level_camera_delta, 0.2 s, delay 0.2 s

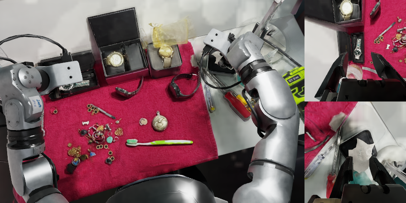R 224 658 335, 1 95 30, 58 -25 77, 33. L -227 574 230, 20 91 37, 23 32 -92, 54. Camera 699, 0 96 29, 100 0 0

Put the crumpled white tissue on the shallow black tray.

R504510505501499498496 L500500500500500500501
